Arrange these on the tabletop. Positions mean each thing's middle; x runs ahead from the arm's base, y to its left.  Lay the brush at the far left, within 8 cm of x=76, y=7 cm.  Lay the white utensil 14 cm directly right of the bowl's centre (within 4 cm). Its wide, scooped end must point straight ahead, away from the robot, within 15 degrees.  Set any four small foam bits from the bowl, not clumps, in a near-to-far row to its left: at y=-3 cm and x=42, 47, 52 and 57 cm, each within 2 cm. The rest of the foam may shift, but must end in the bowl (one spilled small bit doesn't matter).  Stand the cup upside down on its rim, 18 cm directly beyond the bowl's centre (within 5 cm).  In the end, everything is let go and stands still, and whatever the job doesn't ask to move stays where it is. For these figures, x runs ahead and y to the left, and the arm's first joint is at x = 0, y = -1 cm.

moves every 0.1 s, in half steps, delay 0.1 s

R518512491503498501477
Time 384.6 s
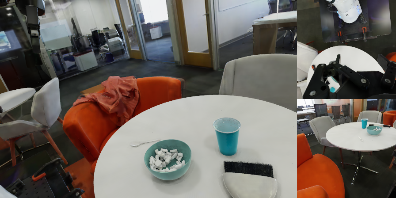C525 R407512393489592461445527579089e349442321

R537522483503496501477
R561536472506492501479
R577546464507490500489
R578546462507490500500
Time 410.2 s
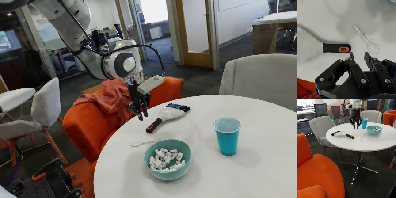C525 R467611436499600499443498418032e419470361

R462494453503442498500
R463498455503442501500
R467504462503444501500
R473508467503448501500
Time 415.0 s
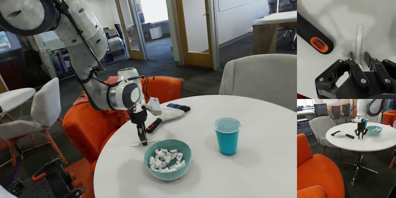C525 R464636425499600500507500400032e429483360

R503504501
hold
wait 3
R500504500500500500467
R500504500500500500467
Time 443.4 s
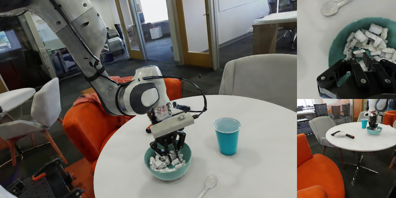C525 R493627380508598482404503472023e426474354

R416464472498524508490
R428480475498520508490
R439490480500516507490
R448496484500514507490
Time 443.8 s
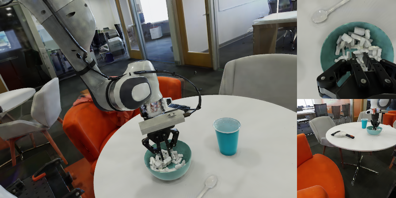C525 R487623378506598481402503481023e422469352

R454500485501514504490
R461498488501512504490
R468500492501508504490
R475504495502506503490
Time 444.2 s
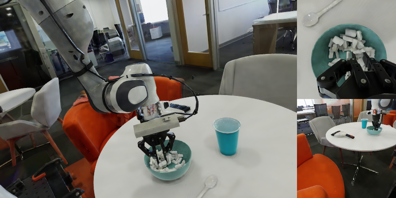C525 R482625376504598480401501486023e421468352

R481508496
R483512497
R484510498
R486508500
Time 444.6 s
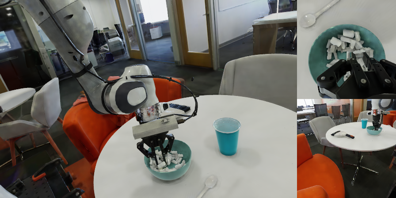C525 R482626376503598480401501487023e421469352

R486506500501502502514
R487504502501502502509
R488502501501502502509
R488500501
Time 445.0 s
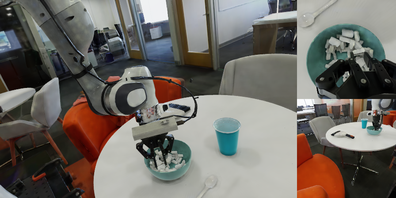C525 R481626376503598480401501487031e422469353

R490500499
R491500497
R491500497
R490500499
R490500499
R490500499
R490500499
R490500499
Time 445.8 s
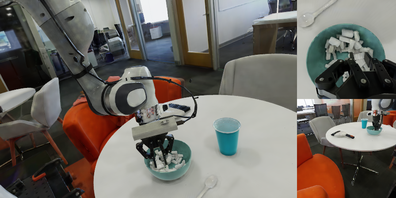C525 R481626376503598480401501488032e422469353

R490500499
R493498500
R496498501
hold
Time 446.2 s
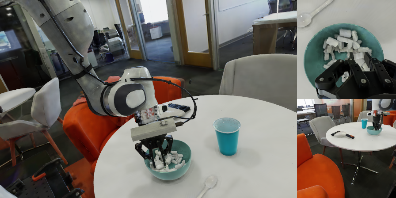C525 R480627376502598481401500489032e422469353

hold
R499496498
R499496498
R499496498
R499496498
R499496498
R499496498
R499496498
R499476503
R499454506
R508438516499498491480
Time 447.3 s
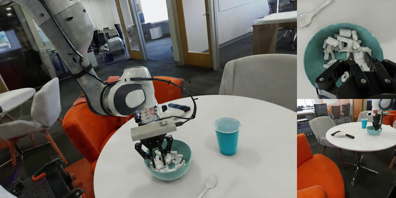C525 R480626376503598481401501488032e420468353

R514428524497494485480
R522448526493492476483
R527470523491492472493
R528492517493492471500
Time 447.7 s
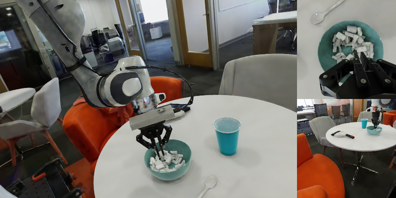C525 R484618380511598481402508485012e416464354

R519504511494496480500
R521510506495498482500
R523512506496498483500
R526514507496496483500
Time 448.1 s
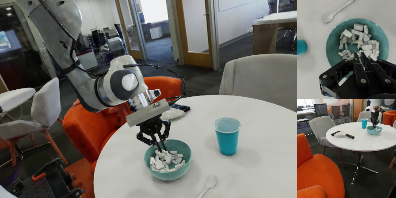C525 R486616382522595479404518481012e413464359

R525516509496496483500
R523514509497498488500
R525516509496498486500
R530514509497498485500
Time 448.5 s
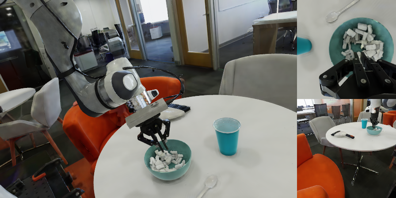C525 R487617383529593479405524479012e411465363

R530514509497498485500
R527514508498498489500
R523514506497500492500
R522512504
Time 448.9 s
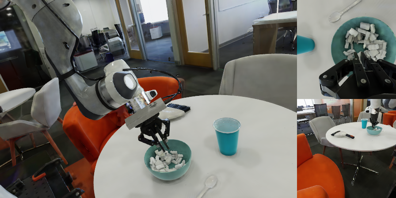C525 R488617384533592479407528478012e410466366

R521512503
R521510503
R521510503
R519510504
R519510504
R519512504
R519512504
R519512504
R519510504
R519510504
